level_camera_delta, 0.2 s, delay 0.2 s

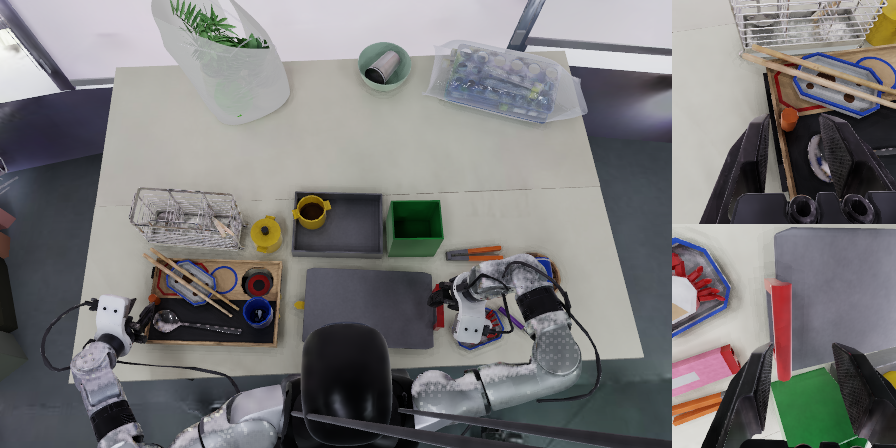R 211 993 230, -35 94 0, -94 -35 5, 40. L -375 992 225, 17 61 77, 98 -2 -21, 34. Camera 1103, 0 93 37, 100 0 0

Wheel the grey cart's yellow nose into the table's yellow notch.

R503536504502500499460 L500500500500500500501
